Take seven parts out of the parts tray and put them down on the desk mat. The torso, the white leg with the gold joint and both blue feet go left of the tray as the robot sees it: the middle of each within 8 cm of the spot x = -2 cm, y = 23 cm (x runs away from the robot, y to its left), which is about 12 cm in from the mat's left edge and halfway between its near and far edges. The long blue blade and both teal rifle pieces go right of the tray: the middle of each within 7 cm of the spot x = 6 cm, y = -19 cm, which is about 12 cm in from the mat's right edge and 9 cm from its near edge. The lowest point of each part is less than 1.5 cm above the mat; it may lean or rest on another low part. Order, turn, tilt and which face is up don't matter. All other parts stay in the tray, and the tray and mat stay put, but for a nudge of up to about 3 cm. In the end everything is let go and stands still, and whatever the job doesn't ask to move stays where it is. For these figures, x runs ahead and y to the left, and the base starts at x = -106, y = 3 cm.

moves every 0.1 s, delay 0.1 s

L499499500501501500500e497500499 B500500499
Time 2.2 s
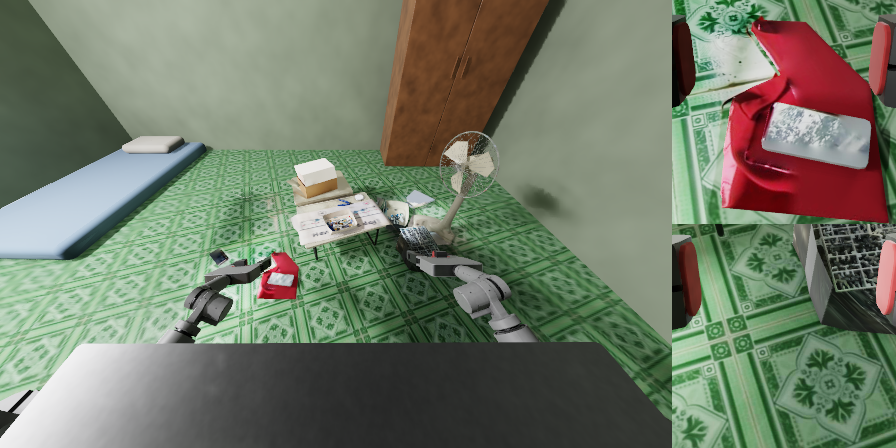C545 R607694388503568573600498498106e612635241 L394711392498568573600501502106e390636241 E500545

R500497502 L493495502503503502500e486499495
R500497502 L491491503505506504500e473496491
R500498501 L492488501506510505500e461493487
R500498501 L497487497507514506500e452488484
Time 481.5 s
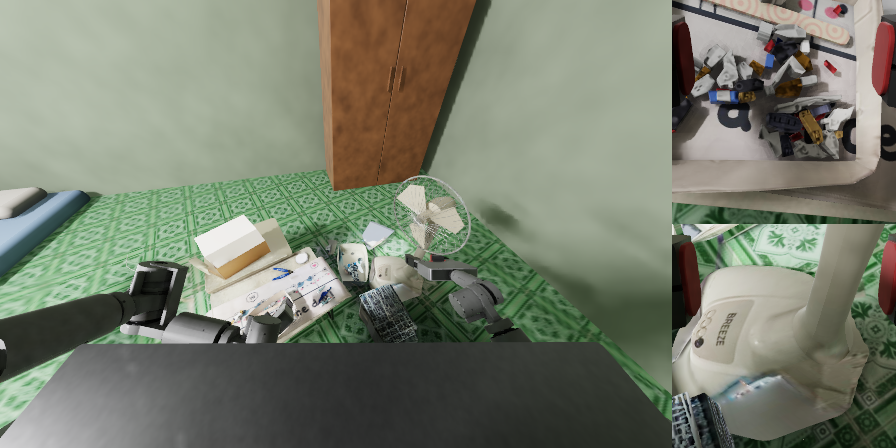C545 R607699390503568573600498498106e612633241 L432716330479581554576479562106e393609291 E500545

L497499499498501501500
L496499499
L496499499498501501500
L497499499
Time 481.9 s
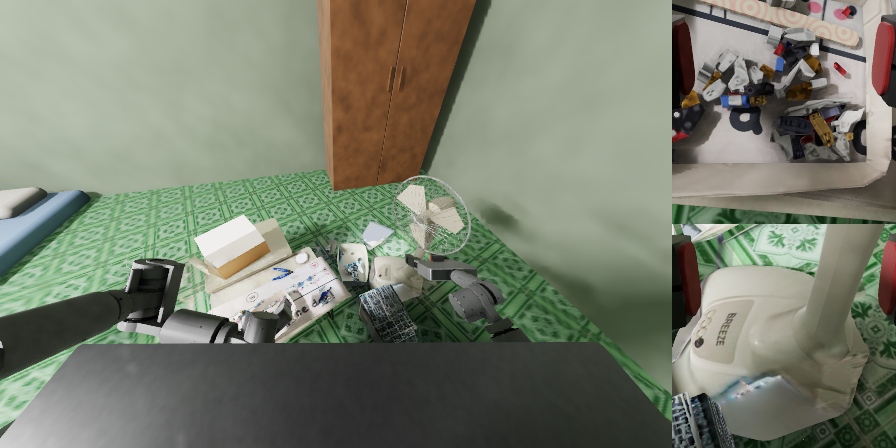C545 R607699390503568573600498498106e612633241 L430716329478582552577482561106e392608292 E500545

L497499499498501500500e494500499
L497500499
L496500499499501501500
L497499499498501501500
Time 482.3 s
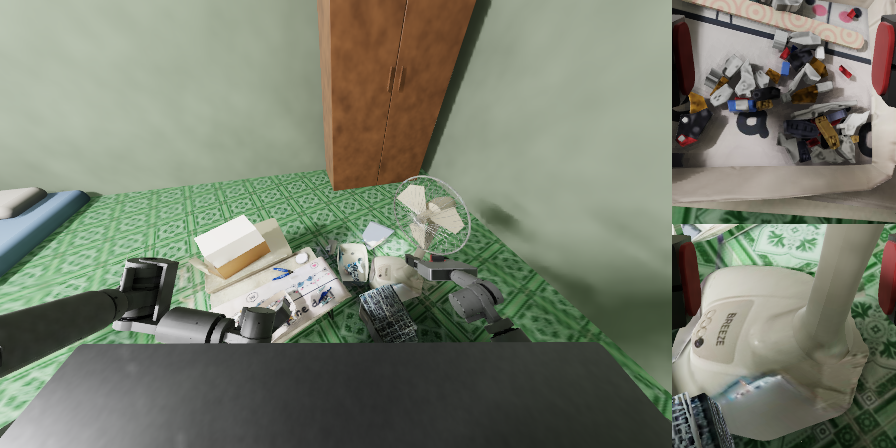C545 R607699390503568573600498498106e612633241 L429715329478583551577483561106e389607292 E500545

L497499499498501501500
L497499500
L498499499499501501500
hold
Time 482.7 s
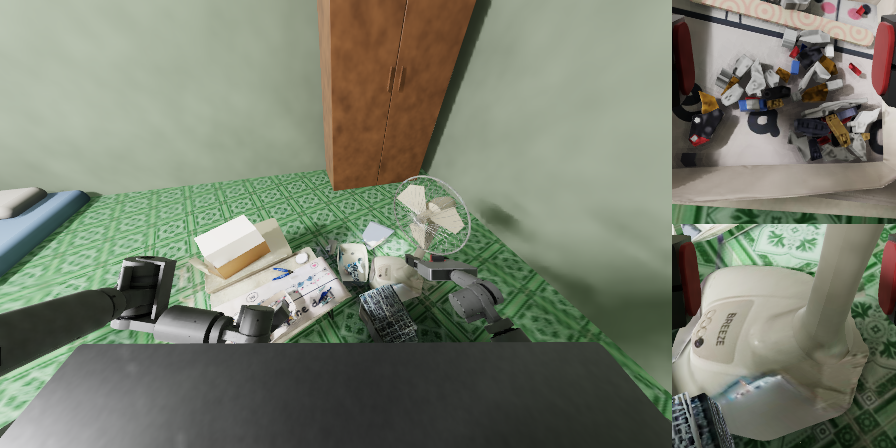C545 R607699390503568573600498498106e612633241 L427715328478584549578485560106e389607293 E500545

hold
hold
hold
L506501501502500496500
L512503501504499493500
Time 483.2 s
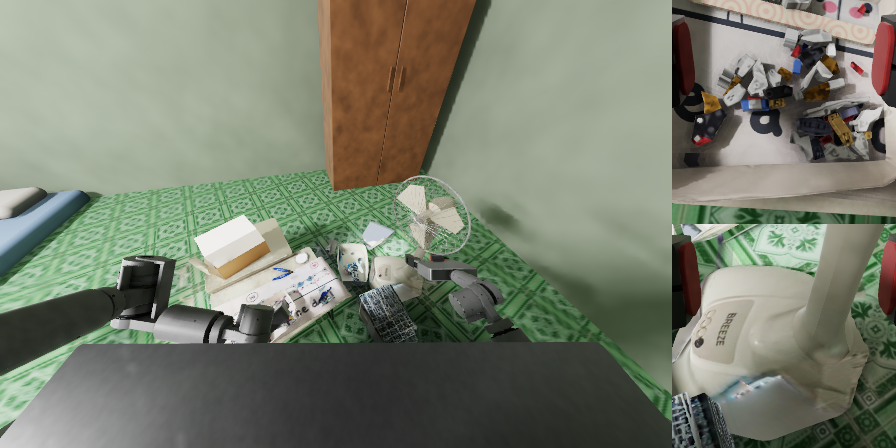C545 R607699390503568573600498498106e612633241 L428715328479584549579485560106e388607293 E500545

L513503501504499492500
L508502500502499495500
L507503502502498496500
L511505503503498494500
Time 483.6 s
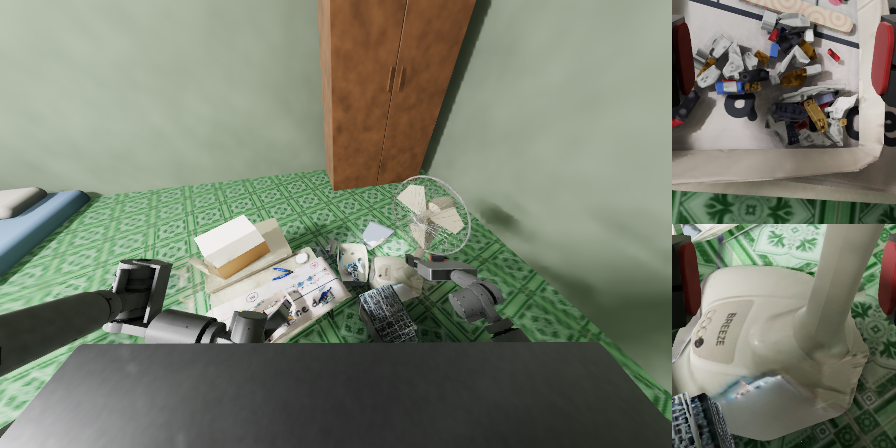C545 R607699390503568573600498498106e612633241 L432716328485584553576476560106e385608291 E500545

L513506504504498494500
L508505502503498496500
L506508501502498498500
L506511501501498498500
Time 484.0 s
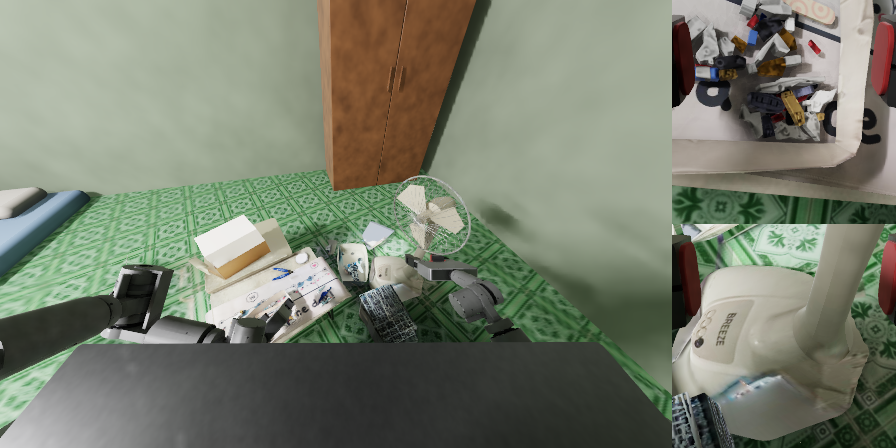C545 R607699390503568573600498498106e612633241 L435719330489582556572468562106e385610289 E500545

L504507501
L502505500
L500506500
L499505500
